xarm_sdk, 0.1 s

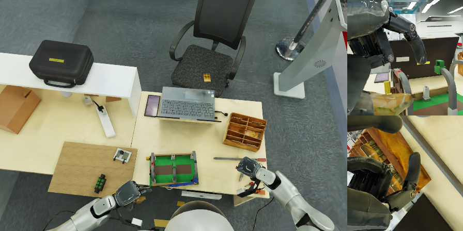R 404 -330 74, 32 -13 -94, 42 91 2, 28, tips 27 109 126, 18 143 135, 2 107 74, -19 110 78, -39 109 74. L 235 164 192, 29 -58 -76, -63 48 -60, 42, tips 55 -107 118, 61 -156 130, 28 -105 68, 7 -114 72, -12 -119 68. Camera 74 43 1320, 46 1 -89, 5 -100 1
right.set_servo_cartesian([403.5, -330.0, 73.6, 178.9, 20.0, 155.0])
right.set_gripper_position(263)
right.move_thumb(26.8, 108.9, 126.0)
right.move_index(18.1, 143.4, 135.3)
right.move_middle(2.0, 107.1, 74.0)
right.move_ring(-19.5, 110.0, 77.8)
right.move_little(-39.5, 108.6, 74.2)
left.set_servo_cartesian([235.4, 163.7, 192.0, -141.7, -13.0, -137.3])
left.set_gripper_position(375)
left.move_thumb(55.2, -107.0, 118.0)
left.move_index(60.7, -156.0, 129.5)
left.move_middle(28.4, -105.2, 67.6)
left.move_ring(7.3, -114.3, 72.1)
left.move_little(-12.4, -119.5, 68.2)

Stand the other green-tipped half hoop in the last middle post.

right.set_servo_cartesian([404.7, -335.8, 61.5, 179.5, 20.9, 156.2])
right.set_gripper_position(236)
right.move_thumb(26.7, 108.3, 126.3)
right.move_index(18.1, 143.7, 135.4)
right.move_ring(-19.5, 110.0, 77.7)
left.set_servo_cartesian([235.2, 163.6, 192.1, -141.6, -13.0, -137.4])
left.set_gripper_position(352)
left.move_thumb(55.2, -106.6, 118.2)
left.move_index(60.8, -156.5, 129.5)
left.move_ring(7.3, -114.3, 71.9)
